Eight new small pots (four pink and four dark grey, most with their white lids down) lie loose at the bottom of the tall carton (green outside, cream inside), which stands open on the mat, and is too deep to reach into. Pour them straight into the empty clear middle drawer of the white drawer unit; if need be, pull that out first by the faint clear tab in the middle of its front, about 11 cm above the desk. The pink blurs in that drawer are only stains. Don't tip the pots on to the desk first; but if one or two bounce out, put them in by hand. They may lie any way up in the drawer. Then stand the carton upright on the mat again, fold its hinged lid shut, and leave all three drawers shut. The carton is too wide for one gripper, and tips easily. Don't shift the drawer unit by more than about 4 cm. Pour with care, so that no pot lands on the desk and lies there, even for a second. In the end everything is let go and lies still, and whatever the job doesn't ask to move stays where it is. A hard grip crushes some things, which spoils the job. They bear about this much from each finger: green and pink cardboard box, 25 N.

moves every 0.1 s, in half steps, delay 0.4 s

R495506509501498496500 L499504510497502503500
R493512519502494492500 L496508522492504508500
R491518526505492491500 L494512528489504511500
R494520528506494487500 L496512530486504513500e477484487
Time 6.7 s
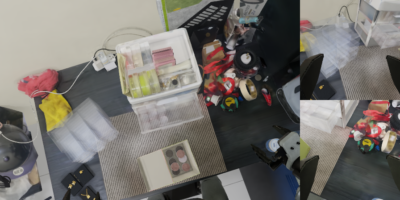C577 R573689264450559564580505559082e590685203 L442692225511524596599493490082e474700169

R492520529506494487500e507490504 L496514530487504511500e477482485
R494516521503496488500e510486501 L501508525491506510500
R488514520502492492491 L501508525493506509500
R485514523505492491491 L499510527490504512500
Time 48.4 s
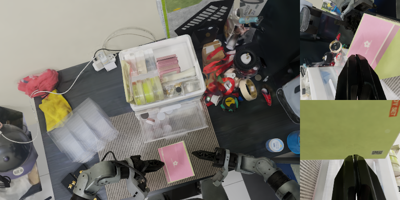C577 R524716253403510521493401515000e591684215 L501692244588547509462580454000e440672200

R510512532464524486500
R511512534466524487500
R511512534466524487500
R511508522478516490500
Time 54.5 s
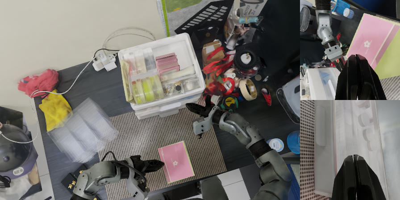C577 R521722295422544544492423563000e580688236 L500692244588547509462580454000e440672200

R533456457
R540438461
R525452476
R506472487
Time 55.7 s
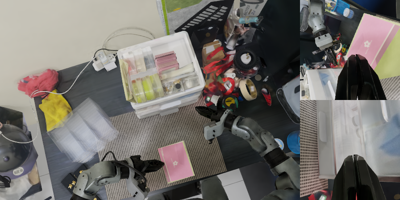C577 R529713290422544544493423563000e588683230 L500692244588547509462580454000e440672200

hold
R513482491500502500540 L481490495500500500540
R526464482500502500540 L461476489500500500540
R523456484501500502540 L457474490498500499540
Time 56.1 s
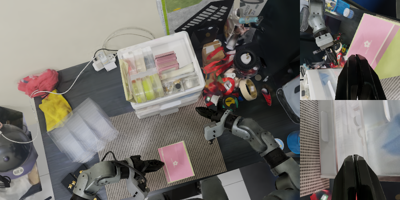C577 R529713289422544544492423564000e589682230 L500692244588547509462580454000e439671200

R511458491503500503540 L471478492499500496540
R506468493503500503538 L481486495501500496538
R508476494501500502524 L481490495501500498522
R509478496501500502508 L483490495500500500507
R507480496 L483492495
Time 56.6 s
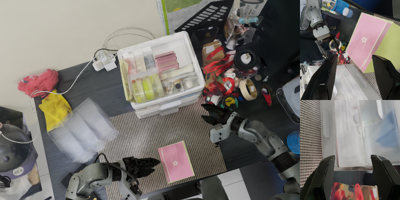C577 R533710287423546544492424565043e592679227 L495689242587548510461580454044e439668198

R507482496 L485494496
R505484497 L486494498
R505484497 L488494499
R505486497 L488496499
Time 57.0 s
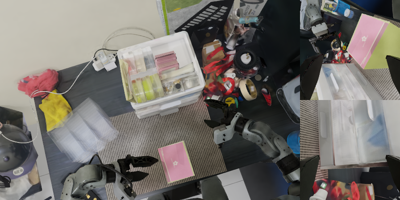C577 R535706286423545545493423564081e593677226 L492687241588546509463580454081e438666196

R505488497 L488496497
R505490497 L490496497
R505490497 L490496497
R505490497 L490496499
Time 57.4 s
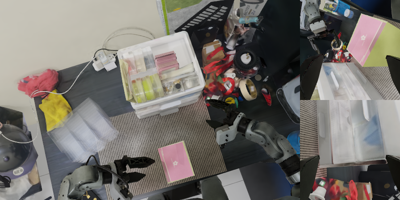C577 R536703286422544545493423564081e595675225 L490685241588546509463580454081e438664196

R503490497 L490498499
R503490497 L490498499
R505490497 L490498497
R504490499 L490498497
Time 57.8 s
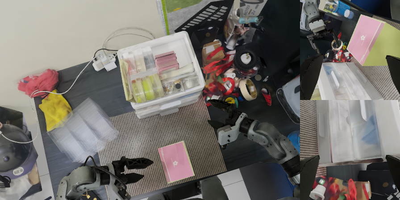C577 R537702285422544545493423564081e595674224 L489685240588546509462580454081e438664195

R504490499 L490498497
R505490497 L490498497
R505490497 L490498497
R502492499 L492500498
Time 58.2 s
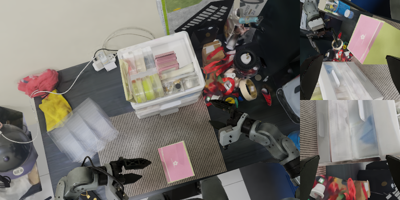C577 R538700285422544545493423564081e596673224 L488684240588546509462581454081e438663195

R500494500 L496500501
R500498500 L496502501
L496504501
L498502501
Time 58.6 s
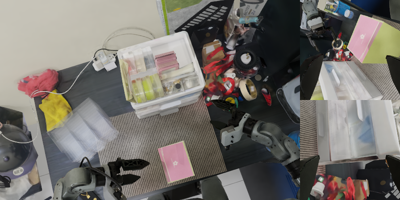C577 R538699284422544545493423564081e596672223 L487683240588546509462581454081e438662194

hold
hold
hold
hold
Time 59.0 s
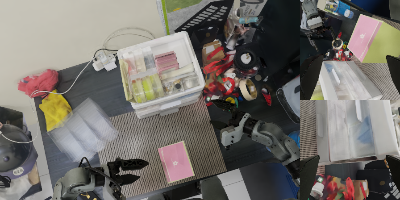C577 R538699284422544545493423564081e596672223 L486683240588546509462581454081e438662194

hold
hold
hold
hold
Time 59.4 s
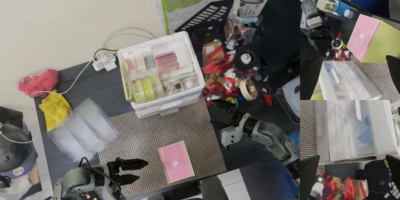C577 R538699284422544545493423564081e596672223 L486683240588546509462580454081e438662194

hold
hold
hold
hold
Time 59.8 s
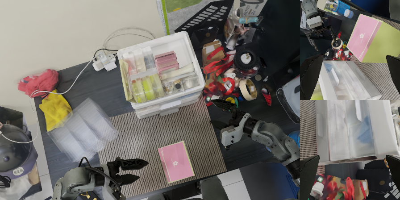C577 R538699284422544545493423564081e596672223 L486683240588546509463580454081e438662194

hold
hold
hold
hold
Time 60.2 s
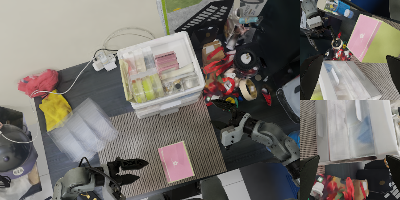C577 R538699284422544545493423564081e596672223 L486683240588546509463580454081e438662194

done
